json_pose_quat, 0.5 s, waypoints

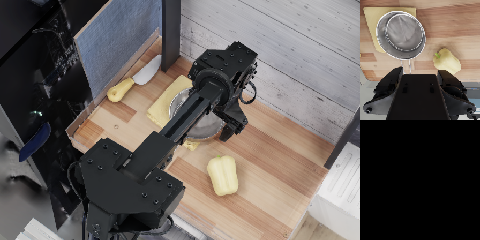R 340 43 106, -15 12 -98, -9 -99 -11, 51. Camera -4 -140 866, 37 26 -89, 58 -82 0
{"arm": {"position": [0.340, 0.043, 0.106], "rotation": [0.059, -0.994, 0.040, 0.079], "gripper": 0.051}}

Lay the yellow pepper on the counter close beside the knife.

{"arm": {"position": [0.317, 0.015, 0.083], "rotation": [0.032, -0.977, -0.207, 0.035]}}
